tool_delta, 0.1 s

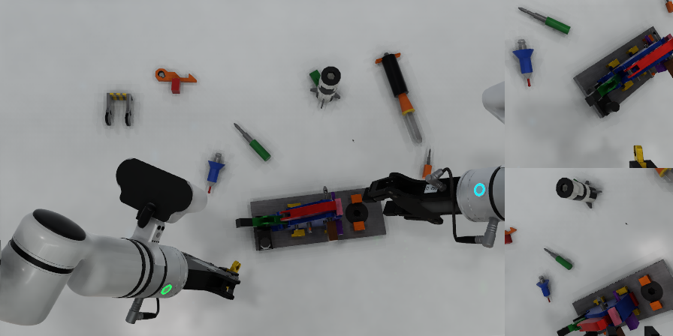R 164 778 149, -51 85 11, 78 52 -36, 30. L -33 821 59, 43 90 2, 82 -38 -43, 6. Camera 929, 0 97 24, 100 0 0

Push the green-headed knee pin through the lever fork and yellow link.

R509475528488505453499 L495492492500500500494
